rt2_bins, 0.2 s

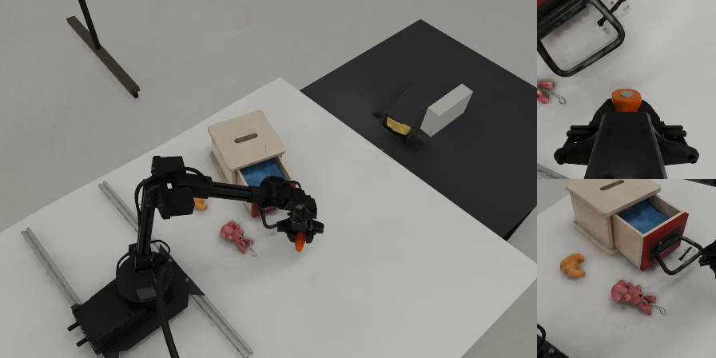R 321 -123 77, 11 1 -99, 70 -71 8, 27. Camera -75 -489 1005, 38 46 -80, 77 -64 0

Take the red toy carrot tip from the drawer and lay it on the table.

0 125 121 112 126 132 127 255
